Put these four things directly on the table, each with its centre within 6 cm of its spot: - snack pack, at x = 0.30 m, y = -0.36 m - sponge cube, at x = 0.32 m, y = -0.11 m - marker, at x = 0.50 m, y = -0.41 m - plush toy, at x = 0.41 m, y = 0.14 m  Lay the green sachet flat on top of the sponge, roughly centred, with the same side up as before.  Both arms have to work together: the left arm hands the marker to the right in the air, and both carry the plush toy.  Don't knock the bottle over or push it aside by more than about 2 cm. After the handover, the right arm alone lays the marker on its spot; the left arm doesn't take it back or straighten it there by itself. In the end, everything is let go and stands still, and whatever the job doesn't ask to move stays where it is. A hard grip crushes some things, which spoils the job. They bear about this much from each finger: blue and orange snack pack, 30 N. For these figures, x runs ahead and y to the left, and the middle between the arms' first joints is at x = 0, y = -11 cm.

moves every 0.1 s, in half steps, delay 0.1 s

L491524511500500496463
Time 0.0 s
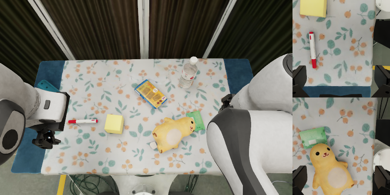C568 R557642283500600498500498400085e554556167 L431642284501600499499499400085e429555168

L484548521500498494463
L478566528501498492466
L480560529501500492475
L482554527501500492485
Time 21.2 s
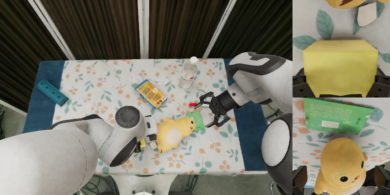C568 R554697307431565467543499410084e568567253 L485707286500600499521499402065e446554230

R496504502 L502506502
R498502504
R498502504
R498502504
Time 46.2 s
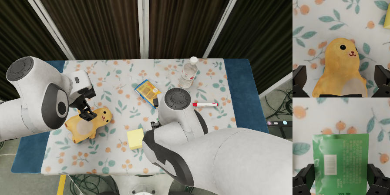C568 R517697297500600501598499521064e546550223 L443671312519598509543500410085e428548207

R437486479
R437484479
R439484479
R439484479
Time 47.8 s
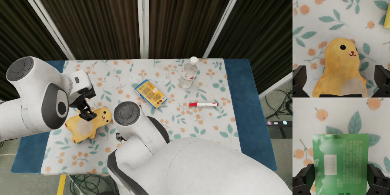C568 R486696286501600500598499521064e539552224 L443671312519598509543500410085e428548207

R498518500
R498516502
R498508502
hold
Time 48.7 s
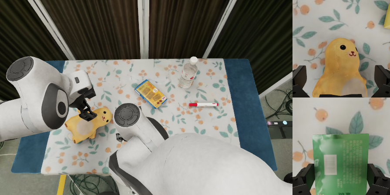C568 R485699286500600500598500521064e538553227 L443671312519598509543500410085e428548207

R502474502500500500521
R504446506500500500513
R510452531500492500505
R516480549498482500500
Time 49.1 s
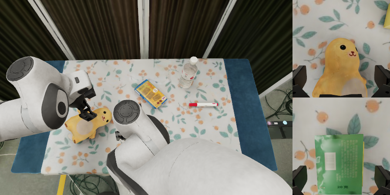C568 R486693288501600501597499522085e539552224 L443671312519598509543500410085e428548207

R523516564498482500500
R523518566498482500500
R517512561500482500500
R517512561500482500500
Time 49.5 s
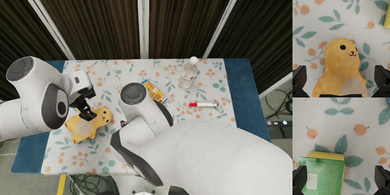C568 R490694300501600500594499535085e540553229 L443671312519598509543500410085e428548207

R521514564500482500500
R519514562500484500500
R519514562500484500500
R519514562500482500500
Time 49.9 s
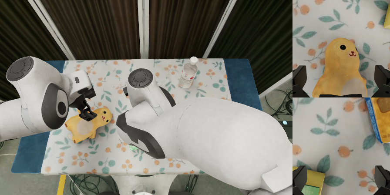C568 R495696313501600501589499546085e540557238 L443671312519598509543500410085e428548207

R519514562498482500500
R519512564498482500500
R517512563500482500500
R517514561500482500500
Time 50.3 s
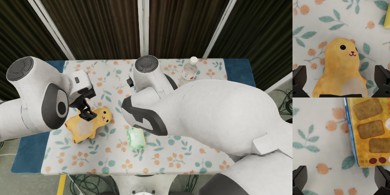C568 R499699326501600500582499557085e540561246 L443671312519598509543500410085e428548207

R511510535500490500500
R508508531500492502500
R508506531500490500500
R511508539500492500500
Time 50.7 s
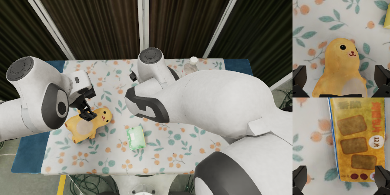C568 R502701334501600501577499564085e541565251 L443671312519598509543500410085e428548207

R508508527
R503508514500494502500
R501512510498494502500
R503516514500496502500
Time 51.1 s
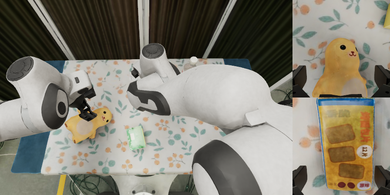C568 R503703339501600500574499567085e541568255 L443671312519598509543500410085e428548207

R501514514
R499508510500496500500
R501508510
R503512512500496500500
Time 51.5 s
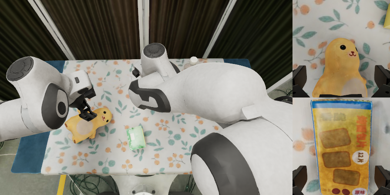C568 R504705342501600500573499568085e542570257 L443671312519598509543500410085e428548207

R501508508
R500504504
hold
hold
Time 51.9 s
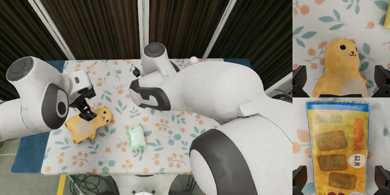C568 R504707343501600500572499569085e542571259 L443671312519598509543500410085e428548207

hold
R496504500
R494510500
R494516500
R494516502500498500500
R496514504
R498514502
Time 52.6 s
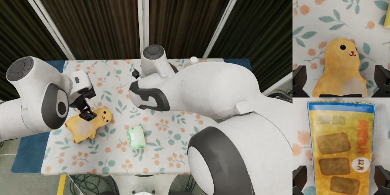C568 R503709342501600500571499570085e541572260 L443671312519598509543500410085e428548207

R500516502
R500516502
R498514502
R498512502
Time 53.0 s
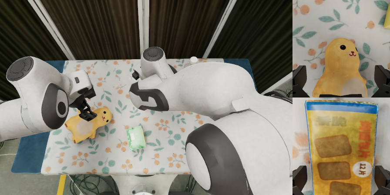C568 R503712343501600500571500570085e541574261 L443671312519598509543500410085e428548207

R500510502
R500510502
R500512502
R500516502
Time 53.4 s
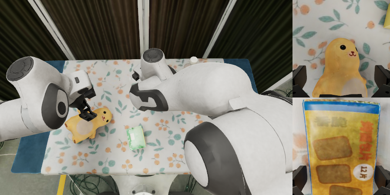C568 R503714343501600500571500570085e540575262 L443671312519598509543500410085e428548207

R500518502
R500510502
hold
hold
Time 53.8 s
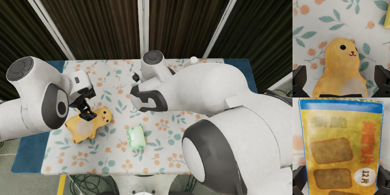C568 R503717343501600500571500570085e540577264 L443671312519598509543500410085e428548207

hold
hold
R500498500500500500494
R500498500500500500494
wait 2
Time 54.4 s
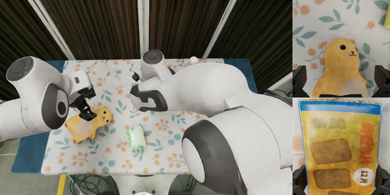C568 R503716343501600500571499570079e540576263 L443671312519598509543500410085e428548207

R500478498
R500456498
R500438500
R498440498
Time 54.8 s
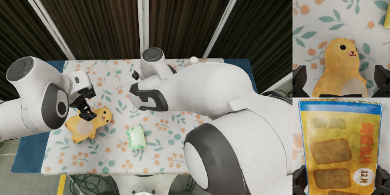C568 R503711343501600501571499570079e540574261 L443671312519598509543500410085e428548207

R500472498
R500494498
R498504498
hold
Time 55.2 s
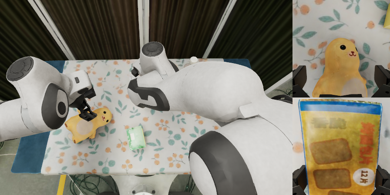C568 R503705342501600500571499570079e541570258 L443671312519598509543500410085e428548207

hold
hold
hold
hold
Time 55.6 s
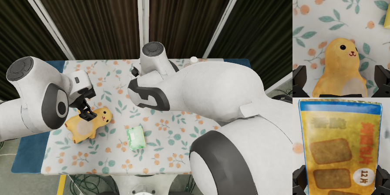C568 R503705343501600500571499570079e542570258 L443671312519598509543500410085e428548207

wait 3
R520500479
R539502457
R552500444
R546500445
R542500449
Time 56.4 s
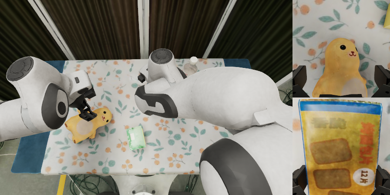C568 R511705334501600500571499570079e544566253 L443671312519598509543500410085e428548207

R544502447
R546500447
R544500447
R544500449
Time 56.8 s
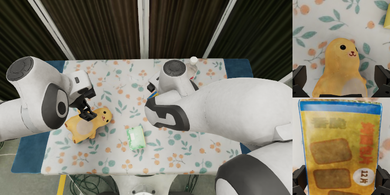C568 R521705324501600500571499570079e547561247 L443671312519598509543500410085e428548207

R544500447
R546500449
R544500447
R544500449
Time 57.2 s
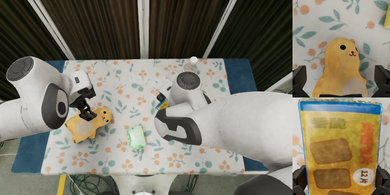C568 R530706313501600500571500570079e550557240 L443671312519598509543500410085e428548207

R546500449
R546498449
R544500449
R544500449
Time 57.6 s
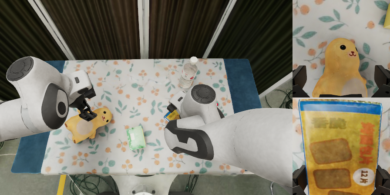C568 R540706302501600500571500570079e552553233 L443671312519598509543500410085e428548207

R546500449
R548500449
R546500449
R526500470
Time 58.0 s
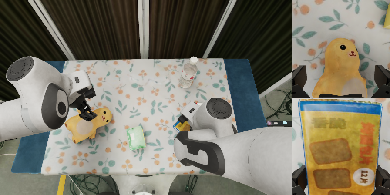C568 R549706291501600500571500570079e553551227 L443671312519598509543500410085e428548207

R520508477
R520516479
R528520470
R517512485
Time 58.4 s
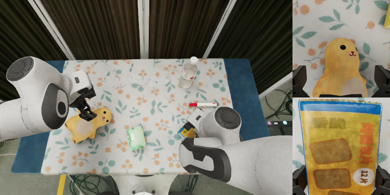C568 R554708285501600500571500570079e554551225 L443671312519598509543500410085e428548207

R504514498
R498520504
R500526502
R502520502
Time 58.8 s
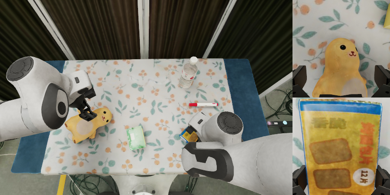C568 R556711284500600500571500570079e556552229 L443671312519598509543500410085e428548207

R500514504
R500514502
R500516502
R500516502
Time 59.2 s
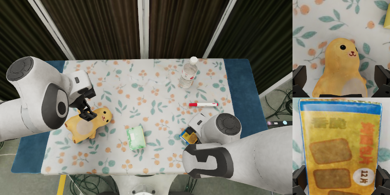C568 R556714284500600500571500570079e557553233 L443671312519598509543500410085e428548207

R500510502
R500504502
hold
hold
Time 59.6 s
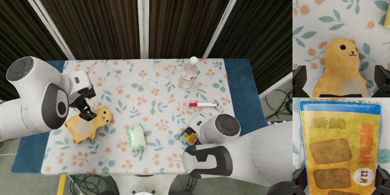C568 R556716284500600500571500570079e557554236 L443671312519598509543500410085e428548207

hold
R500500502500500500506
R500500502500500500506
R500480500
R500462498
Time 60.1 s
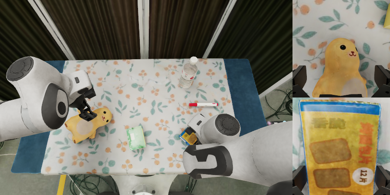C568 R556715284501600500571499570085e557554234 L443671312519598509543500410085e428548207

R500442498
R498440496
R498442496
R500442496
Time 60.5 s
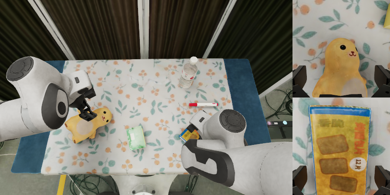C568 R556705285501600501571499570085e554549220 L443671312519598509543500410085e428548207

R498440496
R498440496
R498466494
R500490496
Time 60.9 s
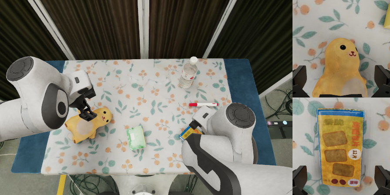C568 R556693284501600501571499570085e551548204 L443671312519598509543500410085e428548207

R498506496
R500502500
hold
hold
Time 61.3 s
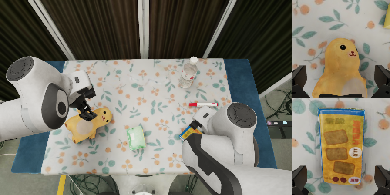C568 R556692284501600500571499570085e550547203 L443671312519598509543500410085e428548207

hold
hold
hold
hold
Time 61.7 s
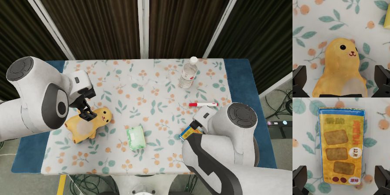C568 R556692284501600500571499570085e551547203 L443671312519598509543500410085e428548207

hold
hold
hold
hold
